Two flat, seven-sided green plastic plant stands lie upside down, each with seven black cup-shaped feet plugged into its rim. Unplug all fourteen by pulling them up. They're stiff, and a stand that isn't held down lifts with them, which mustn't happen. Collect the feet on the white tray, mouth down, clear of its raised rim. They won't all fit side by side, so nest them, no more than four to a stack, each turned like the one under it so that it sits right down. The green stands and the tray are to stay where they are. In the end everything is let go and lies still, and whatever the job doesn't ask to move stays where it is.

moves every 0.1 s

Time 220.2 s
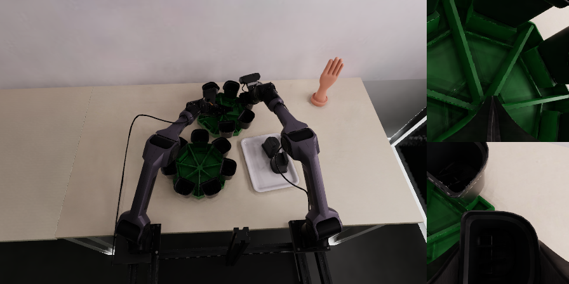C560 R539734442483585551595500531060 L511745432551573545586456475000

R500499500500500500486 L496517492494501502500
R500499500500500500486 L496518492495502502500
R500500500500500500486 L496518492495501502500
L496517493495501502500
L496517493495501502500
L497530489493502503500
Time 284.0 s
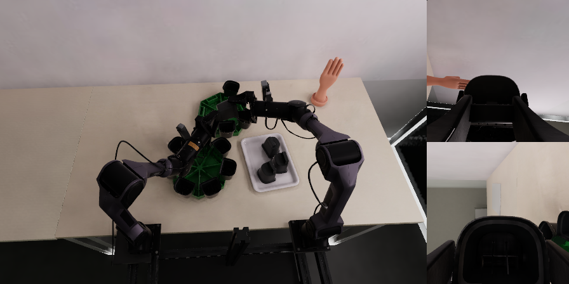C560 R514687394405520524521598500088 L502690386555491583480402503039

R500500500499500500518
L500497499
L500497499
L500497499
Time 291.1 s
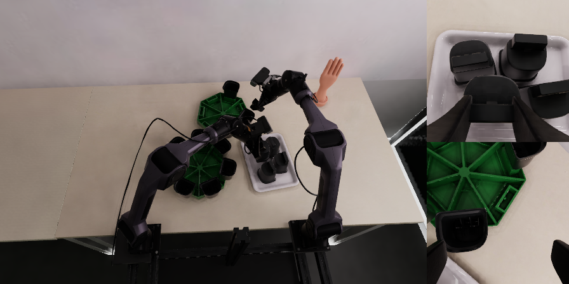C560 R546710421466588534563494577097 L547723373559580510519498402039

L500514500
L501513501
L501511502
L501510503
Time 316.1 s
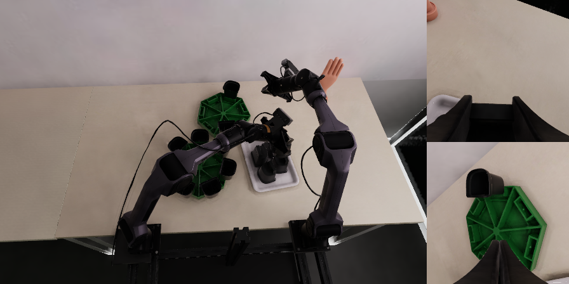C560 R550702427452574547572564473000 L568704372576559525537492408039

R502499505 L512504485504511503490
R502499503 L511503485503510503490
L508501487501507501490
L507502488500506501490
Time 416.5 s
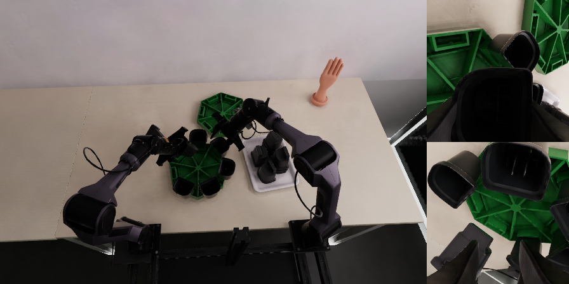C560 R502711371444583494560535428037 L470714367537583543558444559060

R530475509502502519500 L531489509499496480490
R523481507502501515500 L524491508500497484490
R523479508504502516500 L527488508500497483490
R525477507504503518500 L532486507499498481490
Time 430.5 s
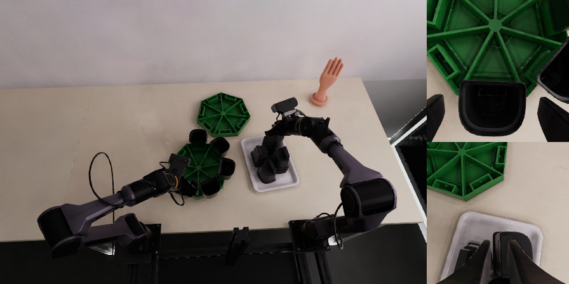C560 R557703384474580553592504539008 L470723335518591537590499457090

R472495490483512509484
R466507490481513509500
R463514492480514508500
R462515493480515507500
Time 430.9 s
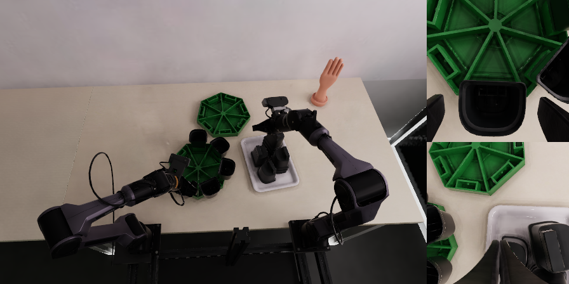C560 R545705381471587540595521523000 L470723335518591537590499457090

R475510495487510504500
R475509495488510503500
R471510495487511503500
R475508496489510503500
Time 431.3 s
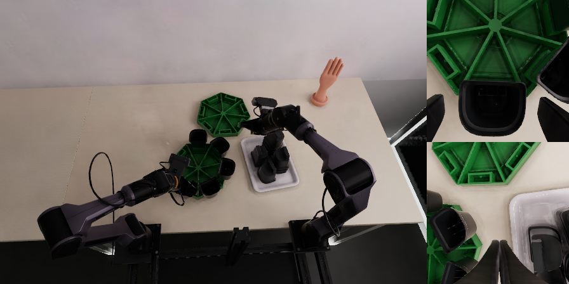C560 R535708380470590531595529507000 L470723335518591537590499457090

R472508495489511502500
R468508494489512502500
R470507495490512502500
R468508493490512501500
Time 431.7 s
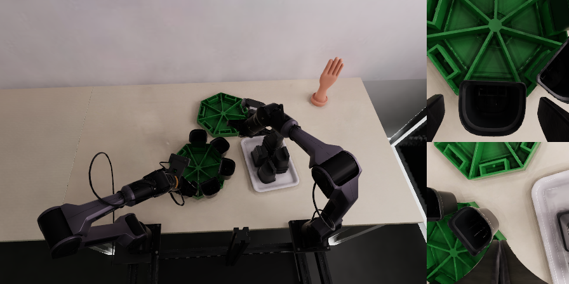C560 R524711379470592524594533491000 L470723335518591537590499457090

R466508493489513501500
R467508493490513501500
R465508490490513501500
R464508489491513500500
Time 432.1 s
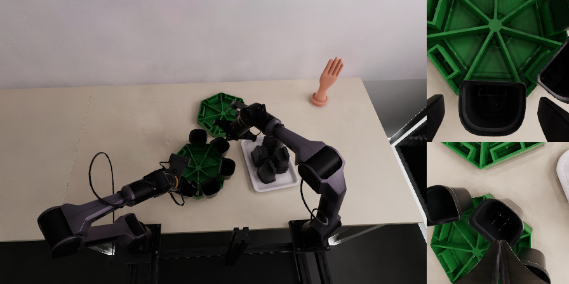C560 R511714377471594518590533473000 L470723335518591537590499457090

R464508489491513500500
R465509486491514499500
R465509484491514499500
R465509483491514499500
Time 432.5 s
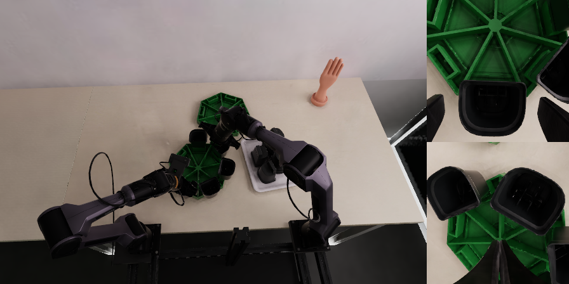C560 R498718372472595513585531457000 L470723335518591537590499457090

R467510482492515499500
R472510481492514498500
R477509483493512497500
R483507486495509497500
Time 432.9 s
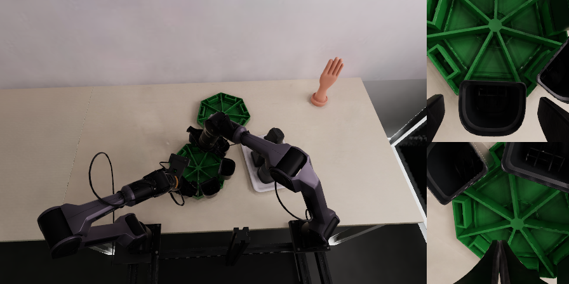C560 R486722366473596508577526442000 L470723335518591537590499457090

R490504491497506497500
R493504492498505497500
R495503493498505497500
R496503493498505497500
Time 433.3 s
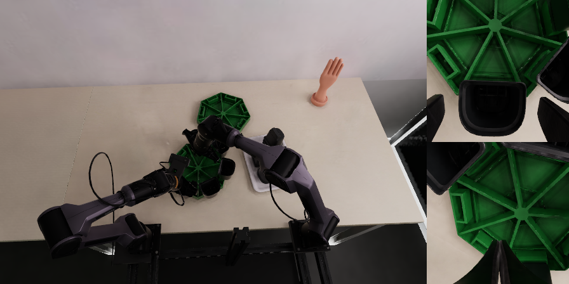C560 R482723363474596507574524437000 L470723335518591537590499457090

R497503493498504497500
R498502494498503497500
R498502494499503497500
R498502494499503497500
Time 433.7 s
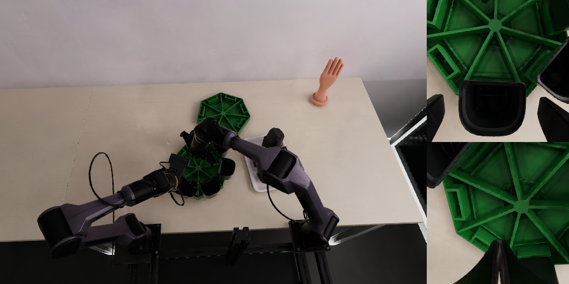C560 R480724361475597506571522434000 L470723335518591537590499457090

R499501495499503497500
R501500497
R504500499
R504499500
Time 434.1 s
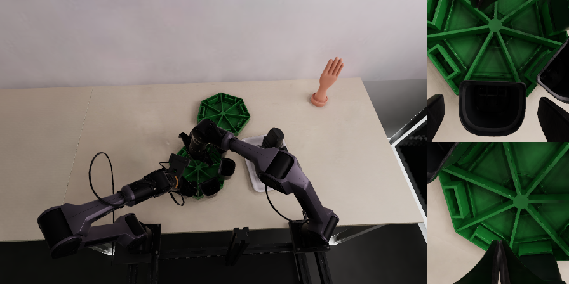C560 R479725360476597505570521432000 L470723335518591537590499457090

R505499500
R504499500
R502499500
hold
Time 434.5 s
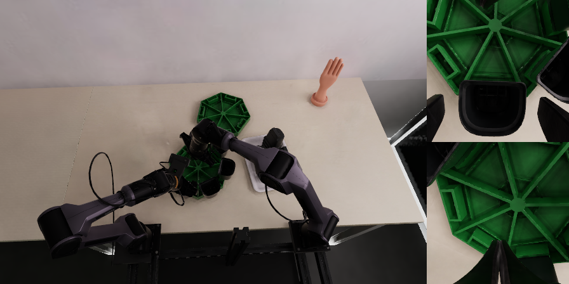C560 R480725360478597506570520432000 L470723335518591537590499457090

hold
hold
hold
R500506500 L500505500
R500512500 L501511500
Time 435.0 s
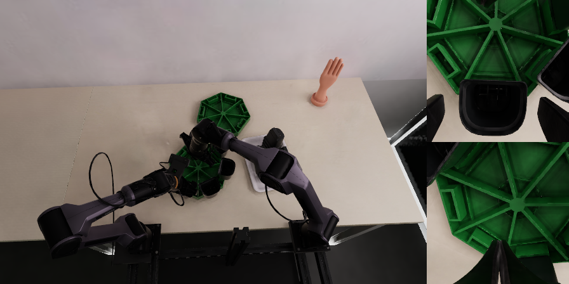C560 R481725360479598506571519432000 L470723335518591537591499458090

R501524500 L502519500
R502535501500500499500 L503525501
R501539501 L503525501
R500538501 L503522502
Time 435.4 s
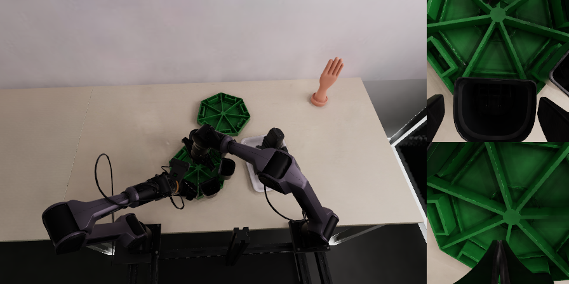C560 R482735360480598505570518431000 L470731335517591537591500458090

R499532501 L504517502
R498527501 L504514502
R498522500 L503508502
R499519500 L502504501
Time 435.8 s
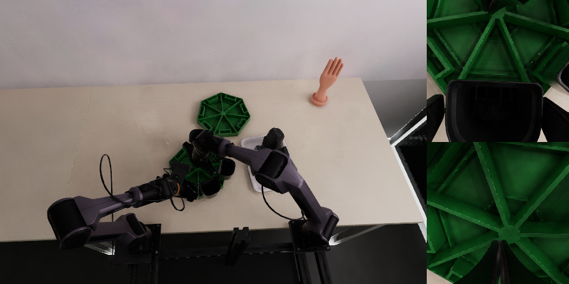C560 R481742360480598506570518431000 L470734335518591537591500458090

R499518500 L502502501
R499518499 L502502501
R500519498499498500500 L502502501500500500494
R501520497 L501502501499500500494
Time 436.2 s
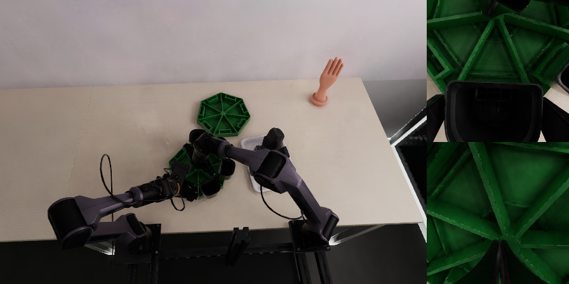C560 R481745361480598507571519432000 L470735335518591537591500458087

R506525495497499498500 L501501500499500500470
R511531494496500496500 L501500500500501499473
R519539489493500492500 L501500500500500499484
R525545486491500490500 L501500500500500500484
R527546486491500490500 L501500500500500500484
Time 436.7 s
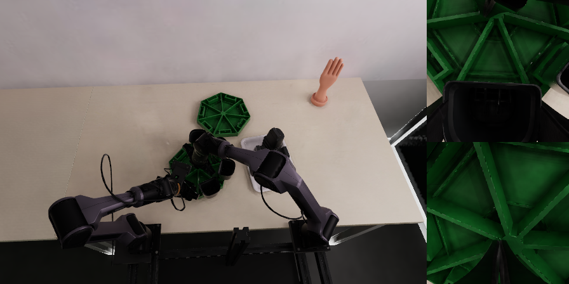C560 R481745361479597507571520432000 L470735335518591537590500457074

R525544487492500490500 L502497501500500499490
R524543486492500490500 L502493502
R524543487492500490500 L503488502501501498490
R524543487492500490500 L504484503502501498490
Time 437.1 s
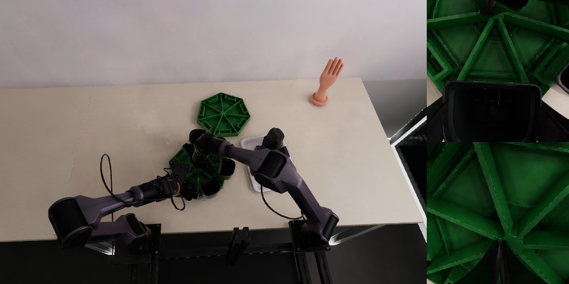C560 R481745361478597507571520432000 L470735335518591536590499457074

R523543487492500490500 L504481504503500498490
R524543487492500490500 L504483503503500498490
R524543487492500490500 L505483503503501497490
R524543487492500490500 L505482504503500497490
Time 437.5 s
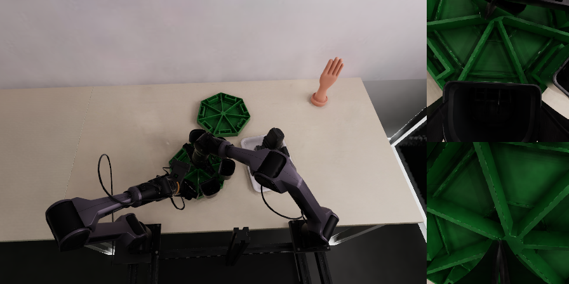C560 R481745361478597507571520432000 L470733335518591537591499458074

R523543487492500490500 L506480504503501497490
R524543487492500490500 L506480504503501497490
R524543487492500490500 L506483503503501497490
R523543487492500490500 L502489501
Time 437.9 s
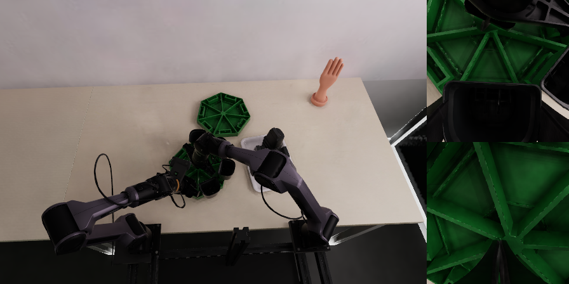C560 R481745361478597507571520432000 L472728336521590539590497457074

R524543487492500490500 L501492501
R524543487492500490500 L501494501
R524543487492500490500 L501494501
R524543487492500490500 L501494501
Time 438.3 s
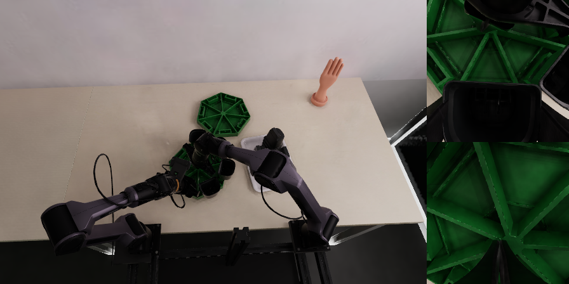C560 R481745361478597507571520432000 L472728336521590539590497456074

R524543487492500490500 L501494501
R524543487492500490500 L501495500
R524543487492500490500 L501497500
R524543487492500490500
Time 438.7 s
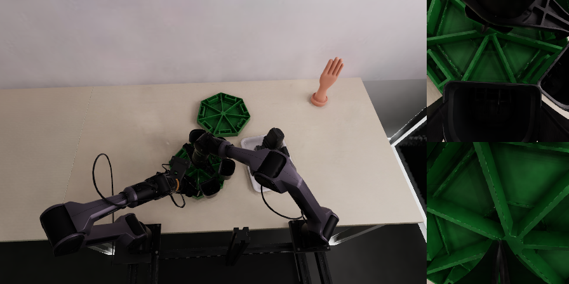C560 R481745361478597507571520432000 L472727336522589540590497456074

R523543487492500490500
R523543487492500490500
R524543487492500490500
R517530490494500493500 L500494500
R510517493496500496500 L500488500
R504506496498500498500 L500484500
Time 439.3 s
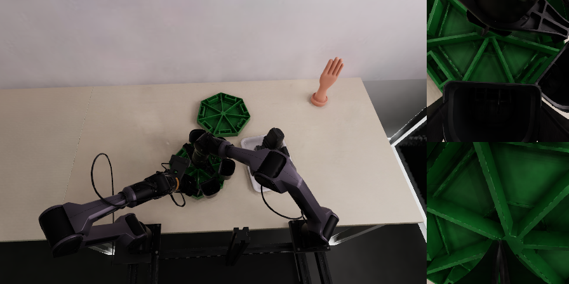C560 R481745361478597507571520432000 L472724336522589540590497457074

R503492497498500498500 L500476509504496497490
R501477498499500500500 L499470519508493494490
R507466499496501502500 L499475525510491491490
R512457503495502506500 L499483528511491491490
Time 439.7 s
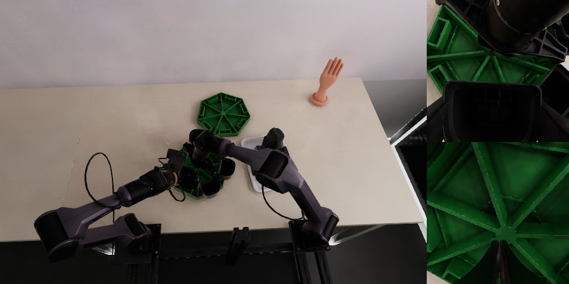C560 R482740360480598504571518432000 L473716341525585547593493463074

R516455505493503508500 L500489527510491491490
R520456506492503511538 L503492525510493489490
R523460503490503512538 L504496523509494488490
R524463501490502513527 L505498521509495488490
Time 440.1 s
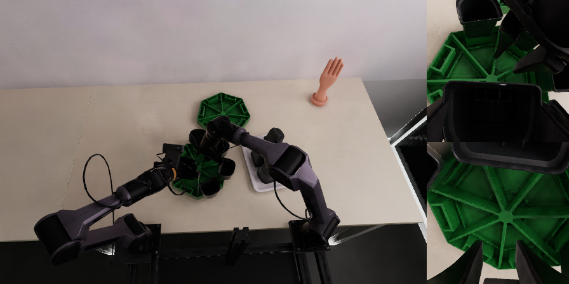C560 R488726362469595497566520428033 L474713349531575558594484470074

R524462500490502514507 L508498518508497487490
R524461498491502515500 L511499516507498485490
R521466497492502514500 L511500513505500487490
R521466496493502516500 L514499510503501485490
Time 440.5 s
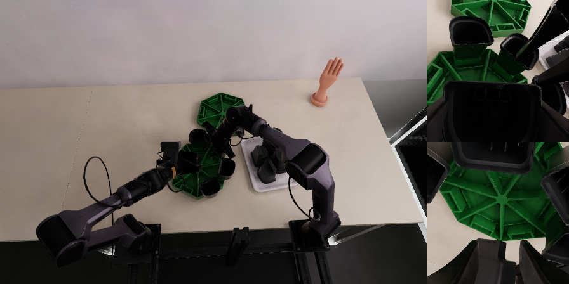C560 R496714362455589490561522424037 L478711354541565565591471472074

R522464495493502518500 L516498508503502483490
R517471495495501515500 L514499505502502486490
R518469494496502517500 L515496503501503483490
R519467492496503519500 L517494502500503481490
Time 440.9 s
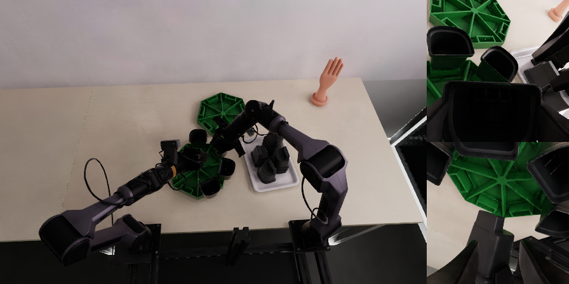C560 R502705361441579487554527421037 L483708356553554565584455469074

R521465492496504521500 L519490501500504478490
R521464492496505522500 L520487500500506478490
R519467493498506522500 L518484498501506477490
R517470494499507522500 L516482497501506477490
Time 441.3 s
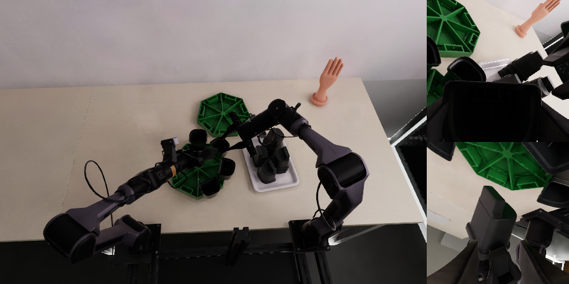C560 R509695358424564488542535416037 L489703357568538563569437464074

R516472495500508521500 L513479496501506477490
R515474496501509520500 L511477497500506477490
R513476496501509519500 L509476495500506476490
R510479496502508518500 L507477493500506478490
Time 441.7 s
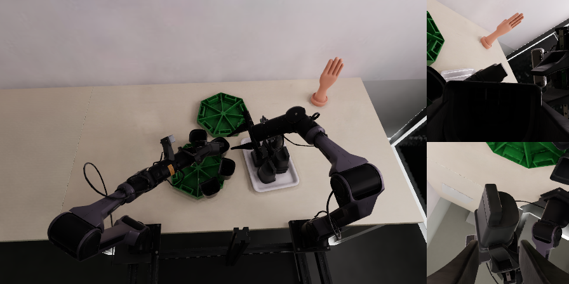C560 R513688356412548496527542413037 L492694356578518560548422460074

R507484498502506514500 L504485494500505485490
R503488500502505511500 L502487495500504487490
R501490501501505509500 L500489495499504488490
R501491501501505508500 L500491493499505489490
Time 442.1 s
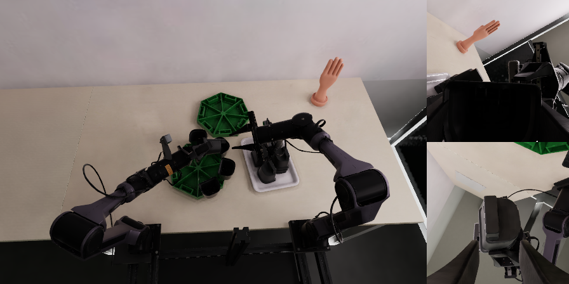C560 R514685355408538500519545412037 L493687355582504557534416458074

R501492502502505507500 L500492493499505490490
R502494503502504505500 L500497494499504493490
R501496505502504504500 L500498494499503494490
R499497505501504503500 L500498494499503494490
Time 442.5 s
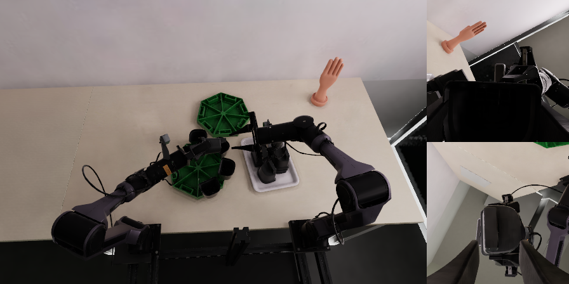C560 R514684355406534502515546412037 L493684353584497554525413457074

R498497505501504503500 L499497494499504494490
R497498504501503502500 L499497494498504493490
R498498503501502502500 L499500495498503495490
R499498502 L500503496498502498490
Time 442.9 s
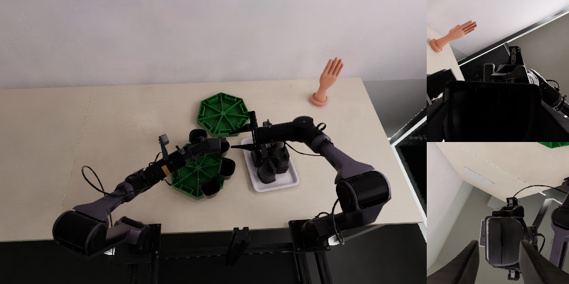C560 R513684355406534503514546412037 L493682352585492552518412456074

R499498502 L500505498
R499498502 L499505498
R500498502 L499505498
R500499502 L499505498
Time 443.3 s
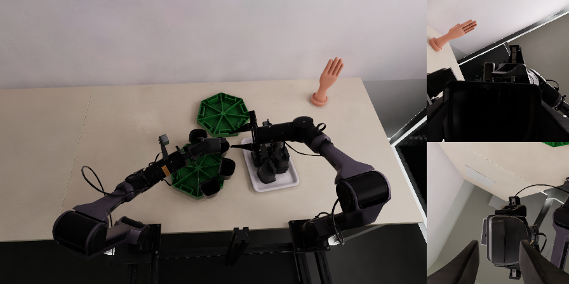C560 R513683356406533504513547412037 L493682352586493551518411457074

L500504499
L500502499
hold
hold
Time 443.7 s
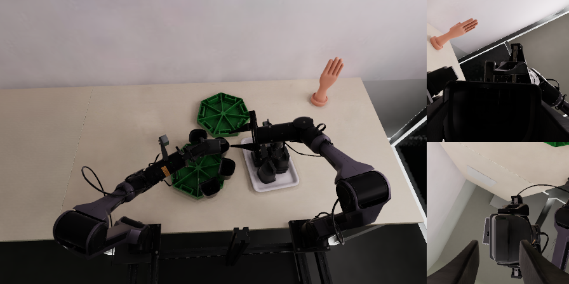C560 R513683356405532505512547412037 L493683352586493551518411457074

hold
hold
R495501500500501500500
R491503500500502501500
R485505500
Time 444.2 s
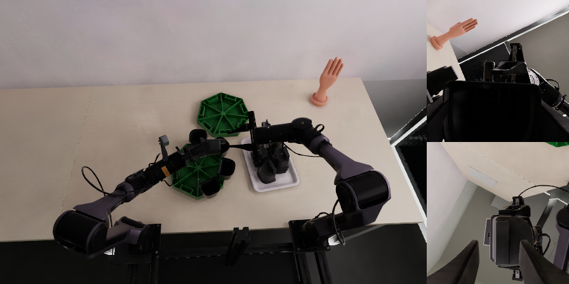C560 R511684356405532506510547412037 L493683352586493551518411458074

R482506500500502501500
R482507501
R483509502
R487509503499500500495
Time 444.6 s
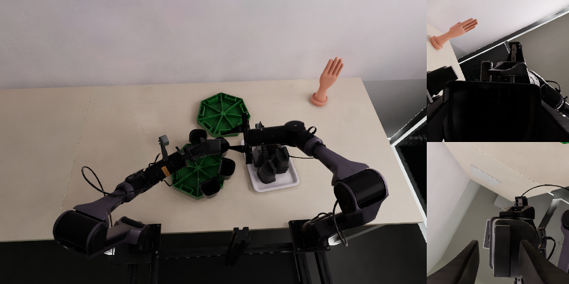C560 R506685356405531507509548413036 L493683352586493551518411458074

R491507503499500500495
R495504503499500500465
R497503502499500500467
R498503502499500500482
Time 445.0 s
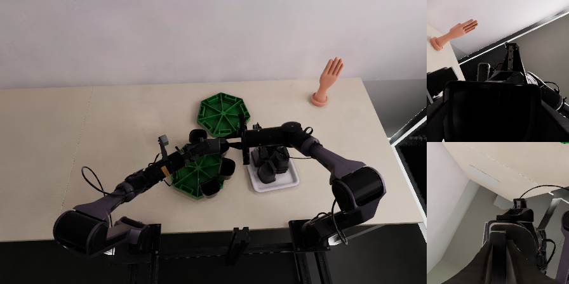C560 R504686355405531507509548412011 L493683352586493551518411458074

R498502503499500500490
R499502503500500500490
R499501503500500500490
R499501502
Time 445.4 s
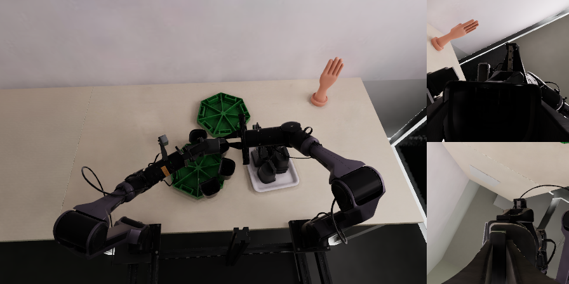C560 R504686356405531507509547412011 L492683352585493552518411458074

hold
L501500499501501500525
L501499499501501499525
L501499499501501499517
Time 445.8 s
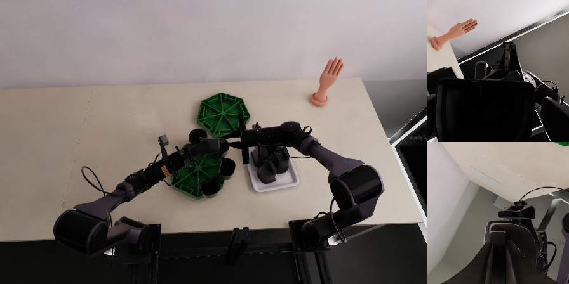C560 R504687357405531507509547412011 L493683352586492551517411458097

R500498499
R500498498
R500498498
R500498499
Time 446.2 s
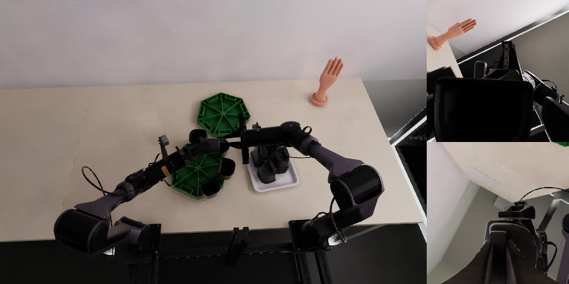C560 R504687357405531507509547412011 L493683352586492551517411457098

R509499500 L491500499
R517500500 L483499497
R523505500503498495490 L477501506501494504500
R526511497508496490490 L476502514503490507500
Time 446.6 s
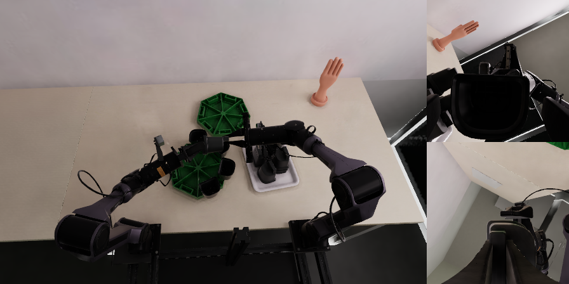C560 R508687358406533508509548413011 L488683352585493552520412457098

R523515496512494486490 L477506525504485511500
R520515497515493483490 L479510532505482514500
R519514499516493482490 L480511535505481517460
R520512503518495482490 L479510537505480518460
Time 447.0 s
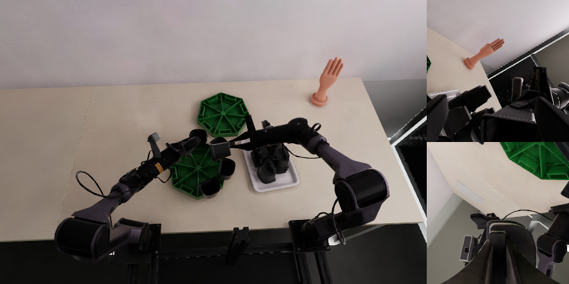C560 R514692357412547506525557422011 L482688361575503566541419457074

R521511507519495482490 L479513535502481518460
R521511509519495482490 L479517534500482519460
R521510510519495481490 L478520532497483519460
R521509510520495481490 L478521530495484519466
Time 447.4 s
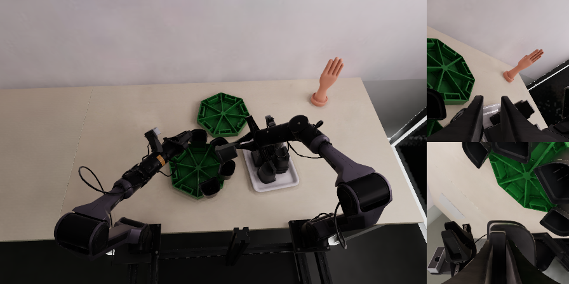C560 R520696359422561511541564435011 L476694371560518578565431467010

R521507511520494481490 L479523526493486519482
R520506511519494482490 L480524523491488519500
R520505511519493482490 L481526519489490519500
R519504511519492481490 L482527515487492519500
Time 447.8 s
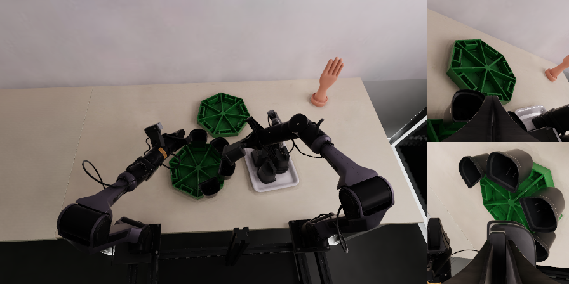C560 R526698361433572517558565450011 L470703378544538582582446481000

R519503511518491481490 L485528510485494518500
R519502512518491481490 L488528507484496517500
R519502512518491481490 L492527502482498515500
R519502513518490481490 L495526499481500514500
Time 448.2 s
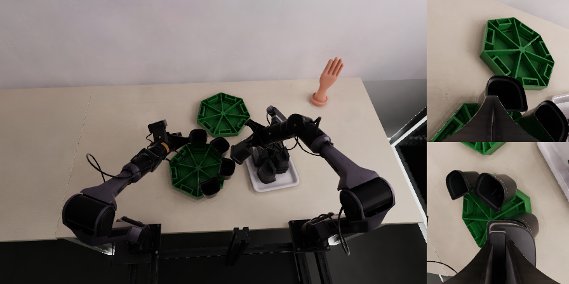C560 R531700364446581523574558467011 L467713379531559574592461492000

R518501513517490480490 L499525495480503512500
R518500513516489480490 L503524491480506510500
R518500513516489480490 L510521487479509506500
R518501514515489480490 L513518484479509504500
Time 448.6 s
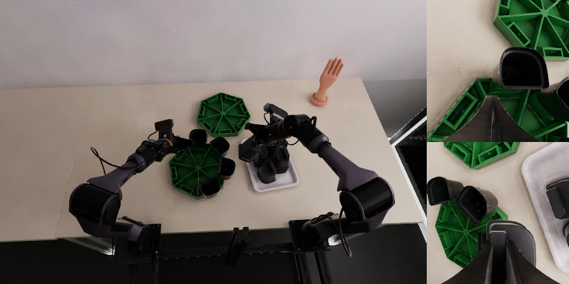C560 R535701366459587528586547482011 L467720377527576559595470494000

R516501514514489480490 L517514482480512502500
R515501515514489480490 L520511480481513501500
R515502515513488479490 L523507478483515499500
R514504515512489480490 L524503478484514497500
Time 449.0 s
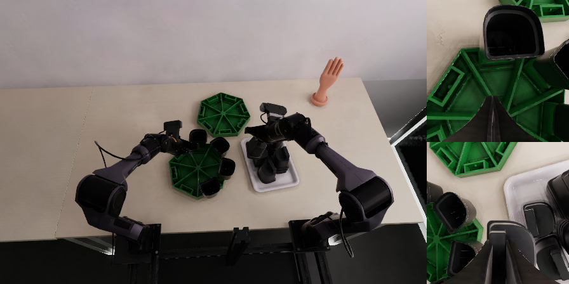C560 R540702370475590536596527500011 L473725370533588536594471485000

R510503513509492485490 L519500484489510497500
R508503512508493487490 L517498486491509497500
R507502512508493489490 L515497487493508496500
R506502512508494489490 L515496487493508496500
